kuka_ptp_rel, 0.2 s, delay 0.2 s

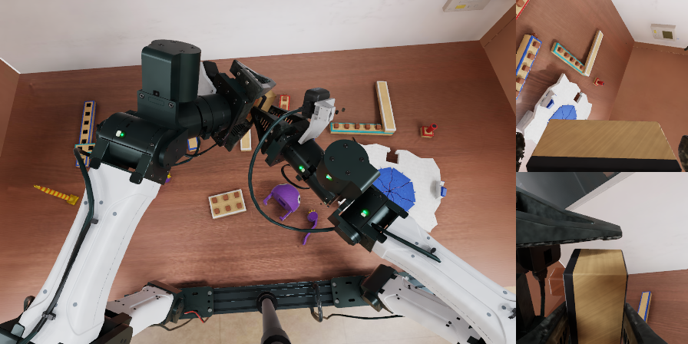R joints 38 67 51 16 5 33, 330 4 356, 83 56 -3, 46 -70 -54, 31. L joints -24 85 94 -46 27 -72, 347 17 356, 47 -70 -54, 33 -43 84, 92. Camera 72 31 786, 32 -2 -95, -7 -100 0

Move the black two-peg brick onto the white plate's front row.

R: GRIP(0.0)
L: PTP_REL {A1 0.05, A2 0.03, A3 0.07, A4 -0.02, A5 0.03, A6 0.02}
L: GRIP(89.0)
